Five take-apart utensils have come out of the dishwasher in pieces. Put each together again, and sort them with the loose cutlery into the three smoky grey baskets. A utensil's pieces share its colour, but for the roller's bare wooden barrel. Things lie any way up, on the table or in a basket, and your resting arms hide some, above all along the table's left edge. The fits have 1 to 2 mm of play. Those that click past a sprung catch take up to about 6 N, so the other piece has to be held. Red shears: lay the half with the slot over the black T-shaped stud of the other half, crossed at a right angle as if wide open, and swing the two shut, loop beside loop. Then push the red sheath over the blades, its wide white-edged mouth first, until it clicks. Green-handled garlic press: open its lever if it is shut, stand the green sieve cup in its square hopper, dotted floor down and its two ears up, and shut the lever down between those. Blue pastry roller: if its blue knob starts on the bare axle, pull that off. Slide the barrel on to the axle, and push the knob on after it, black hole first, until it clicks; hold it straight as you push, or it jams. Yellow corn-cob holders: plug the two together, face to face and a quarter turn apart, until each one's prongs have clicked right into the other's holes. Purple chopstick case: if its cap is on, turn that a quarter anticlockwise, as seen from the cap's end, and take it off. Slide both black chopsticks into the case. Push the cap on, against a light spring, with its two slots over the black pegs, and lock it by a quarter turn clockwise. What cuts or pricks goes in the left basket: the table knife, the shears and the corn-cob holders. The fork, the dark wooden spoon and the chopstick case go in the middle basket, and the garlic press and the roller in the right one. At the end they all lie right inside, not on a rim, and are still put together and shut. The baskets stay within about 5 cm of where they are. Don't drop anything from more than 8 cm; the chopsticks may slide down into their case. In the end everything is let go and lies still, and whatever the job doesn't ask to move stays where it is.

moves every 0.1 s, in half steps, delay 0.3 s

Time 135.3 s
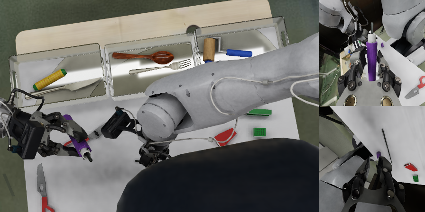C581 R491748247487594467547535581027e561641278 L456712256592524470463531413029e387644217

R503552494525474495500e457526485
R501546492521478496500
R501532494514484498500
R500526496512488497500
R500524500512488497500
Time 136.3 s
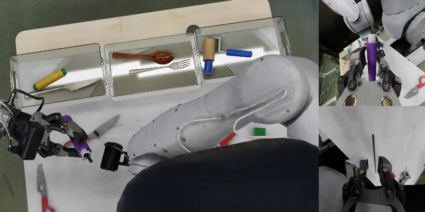C581 R492766247498600496519504598027e545647273 L456712255592524469463531413029e387643218

R500514500506494499500
R500512498506494499500 Le501490506
R498506498e504516498 Le501490506
Re510514501
hold
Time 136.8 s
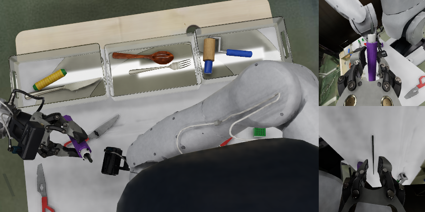C581 R492769247499600500514500599027e544650272 L456712255592524469463531413029e387643219

hold
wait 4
R500520500
R500536502
R502534498
R500528496e509534491
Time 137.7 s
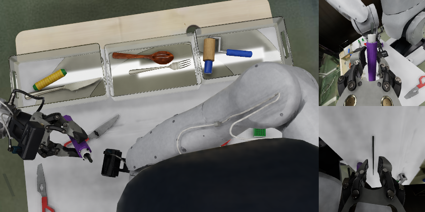C581 R491770247499600500515500599027e544653271 L456712255592524469463531413029e387642219

R498524498e511534491
R501522494
R500518498
R500514498
R500514498
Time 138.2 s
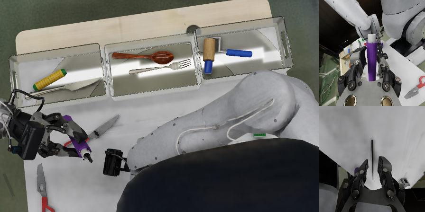C581 R492777247499600500515500599027e545660269 L456712255592524469463531413029e387642219

R498514498e509522493
R500516498e511524493
R501512494
R500504496500500500473
R500500498500500500473
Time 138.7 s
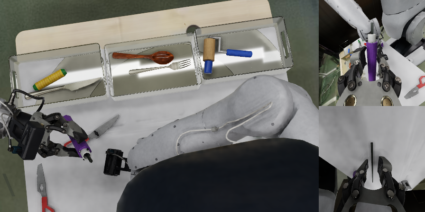C581 R492781247499600501515499599027e546663268 L456712255592524469463531413029e387642219

R500500500500500500485
hold
hold
hold
hold
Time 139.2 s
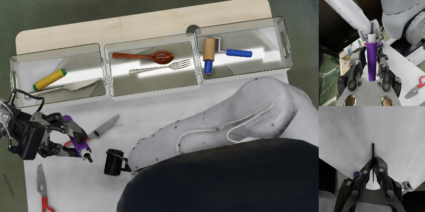C581 R492781247499600501515499599004e547663269 L456712255592524469463531413029e387642218

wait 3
R500470500 L476500497496490504490
R500440500 L452502495493482505490
R495448506 L456504495496486504490
R494450519503504508497e534478522 L480508500494484503490
R495440528504510515497e552476526 L494512503489478505490
R495434530504512515497 L494516499489476505490
R492436537506514519497 L500516500490476503490
R487436543506516523497 L504516502488474503490
